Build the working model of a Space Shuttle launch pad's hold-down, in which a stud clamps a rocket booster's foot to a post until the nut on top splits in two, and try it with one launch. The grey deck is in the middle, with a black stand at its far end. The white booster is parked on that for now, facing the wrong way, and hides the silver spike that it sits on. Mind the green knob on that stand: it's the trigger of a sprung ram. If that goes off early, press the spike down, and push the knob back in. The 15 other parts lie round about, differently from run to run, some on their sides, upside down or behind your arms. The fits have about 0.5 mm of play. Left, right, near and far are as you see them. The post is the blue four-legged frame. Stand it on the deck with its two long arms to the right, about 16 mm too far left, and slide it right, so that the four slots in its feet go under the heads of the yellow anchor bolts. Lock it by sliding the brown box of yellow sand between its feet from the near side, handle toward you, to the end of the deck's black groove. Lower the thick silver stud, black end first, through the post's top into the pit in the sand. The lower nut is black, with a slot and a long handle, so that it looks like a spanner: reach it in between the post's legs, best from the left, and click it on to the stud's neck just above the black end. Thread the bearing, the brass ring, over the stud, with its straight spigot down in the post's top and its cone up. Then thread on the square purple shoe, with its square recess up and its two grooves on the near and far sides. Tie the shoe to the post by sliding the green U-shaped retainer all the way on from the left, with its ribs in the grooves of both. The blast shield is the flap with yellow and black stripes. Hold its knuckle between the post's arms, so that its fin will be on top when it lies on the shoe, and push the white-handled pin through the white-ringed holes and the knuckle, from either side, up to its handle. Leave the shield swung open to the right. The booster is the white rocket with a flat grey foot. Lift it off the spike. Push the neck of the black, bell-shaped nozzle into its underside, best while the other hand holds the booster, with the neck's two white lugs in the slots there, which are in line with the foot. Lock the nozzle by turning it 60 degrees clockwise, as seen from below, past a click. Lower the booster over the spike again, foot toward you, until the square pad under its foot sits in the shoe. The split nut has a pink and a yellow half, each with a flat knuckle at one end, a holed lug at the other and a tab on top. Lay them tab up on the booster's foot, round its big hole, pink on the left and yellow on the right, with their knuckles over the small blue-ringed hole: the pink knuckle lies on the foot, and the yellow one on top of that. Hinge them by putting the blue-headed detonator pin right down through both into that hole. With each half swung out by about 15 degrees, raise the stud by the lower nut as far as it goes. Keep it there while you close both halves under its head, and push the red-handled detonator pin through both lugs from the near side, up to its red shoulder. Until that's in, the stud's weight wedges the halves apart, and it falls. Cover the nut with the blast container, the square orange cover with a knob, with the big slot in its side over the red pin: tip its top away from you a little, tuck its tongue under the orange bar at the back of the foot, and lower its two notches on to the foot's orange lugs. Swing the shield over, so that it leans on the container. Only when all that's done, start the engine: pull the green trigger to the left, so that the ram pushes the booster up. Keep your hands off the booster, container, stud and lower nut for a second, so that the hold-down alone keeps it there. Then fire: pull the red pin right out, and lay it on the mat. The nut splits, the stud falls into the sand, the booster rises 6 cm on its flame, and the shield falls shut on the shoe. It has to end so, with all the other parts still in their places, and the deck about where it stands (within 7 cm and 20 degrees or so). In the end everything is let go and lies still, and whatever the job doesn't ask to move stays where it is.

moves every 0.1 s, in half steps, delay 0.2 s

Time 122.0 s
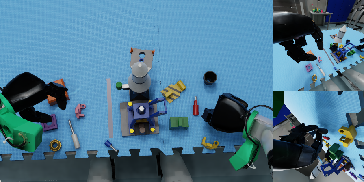C573 R555750313507588547400504508009e577696257 L453713304534593485427516433028e433675255

R493480518510500507496
R493480516508500505496
R493480518510500505496
R493480518510502505496
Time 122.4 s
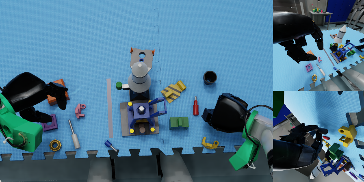C573 R555750313507588547400504508009e577696257 L453713304534593485427516433028e433675255

R495480518510502505496
R495480516508502505496
R495480518508500507496
R493480518508500507496
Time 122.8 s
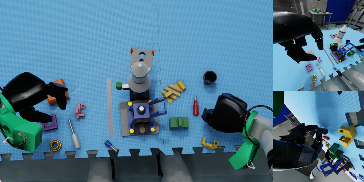C573 R555750313508588547400504508009e577696257 L453713304534593485427516433028e433675255

R495480518508502507496
R493478518510500505496
R493478518510500505496
R497468512495504508496 L516498497514510499500
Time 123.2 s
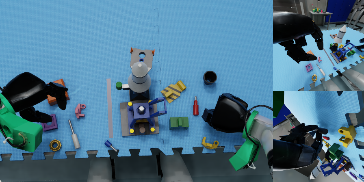C573 R555750313508588546400504508009e577695257 L453713304534593485427516433028e433675255

R506458506479508510496 L531494492528518500500
R498448504467510514496 L543492489538526501500
R490448503465510513496 L545490487540528501500
R480450499463510513496 L549490488540528501500
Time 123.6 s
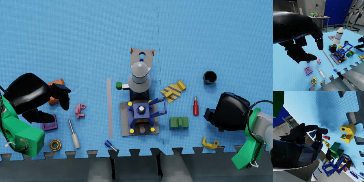C573 R557748312508592537401505510009e578693258 L455712304534594492424522439028e432674254

R476450496463512513496 L547490487540528501500
R468448496465512515496 L547490489540528501500
R462448497465510517496 L545488491540526501500
R456448499465510517496 L545488491542526501500
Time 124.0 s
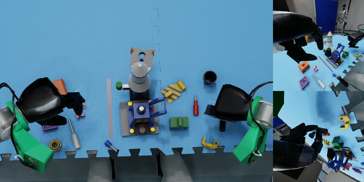C573 R555742309507599511401506515009e576689263 L463710302534594509416535459028e431673251

R454450497463512515496 L545488491542526501500
R452450496465512515496 L545488493544526501500
R448446500465512517496 L545486493544526501500
R444446500465512517496 L545486491544526501500
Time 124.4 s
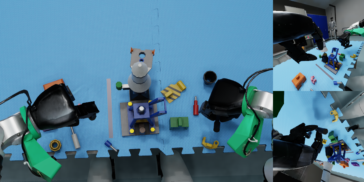C573 R550737306504599485402507519009e572688268 L471708300537589525411542481028e430673249

R442448498465512515496 L545486491544526501500
R438448497463514515496 L545486491542526501500
R432446499463514515496 L547486491542526501500
R426446496463512515496 L547488489544526501500
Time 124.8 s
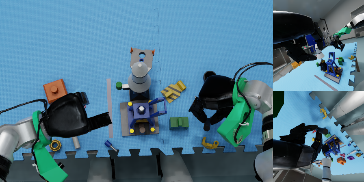C573 R542731303499592460403509523009e569689271 L479706298542582540410544505028e430674248

R422446496463512515496 L547488489544528499500
R418446494463512515496 L547486491544528499500
R414446494461512515496 L547486491544528499500
R412448493463510513496 L547488489544526499500e507526509
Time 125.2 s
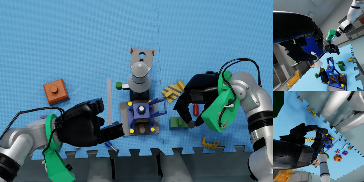C573 R532726300492579439404511527009e566690272 L486704296549571551413540529028e430676249

R416450496465512511496 L545488489544526499500e507528509
R442460500479508508496 L531490492530516500500
R450466500485506509496 L531486494532518500500
R450468502489506509496 L535486491534520501500
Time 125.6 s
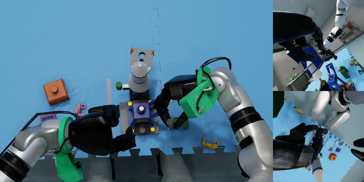C573 R519721298486562423405514529009e561691275 L494703294558558557419531549028e432680251

R458470503493504510496 L529490492528516500500
R473474506497504508496 L529488492528516500500
R483476509502502506496 L531488492528518498500
R485476509504502506496 L533488492530518498500
